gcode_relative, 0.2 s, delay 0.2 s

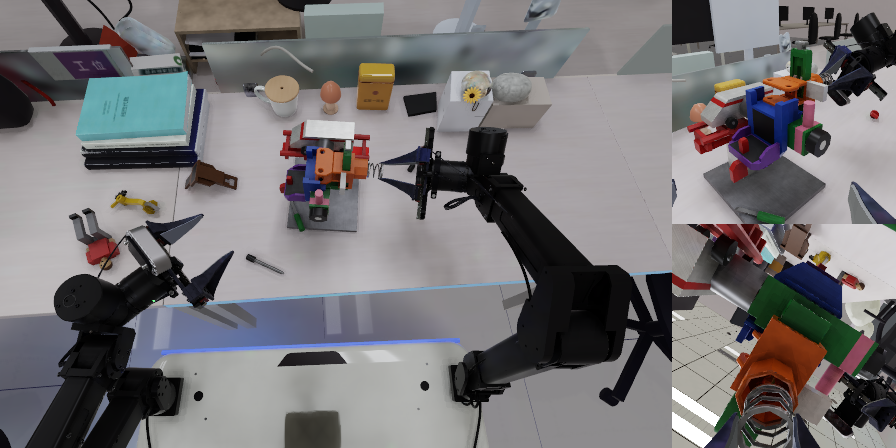R 386 -145 211, 22 96 -18, -87 11 -49, 28. L 244 162 250, 64 -77 0, -77 -64 -1, 86. Camera 32 -29 793, 39 -3 -92, -4 -100 1

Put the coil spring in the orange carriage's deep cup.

T1 G91 G1 X0.7 Y4.5 Z0.1 A0.0 B0.0 C0.0 S0.0
T2 G91 G1 X0.0 Y0.0 Z0.0 A0.0 B0.0 C0.0 S86.4
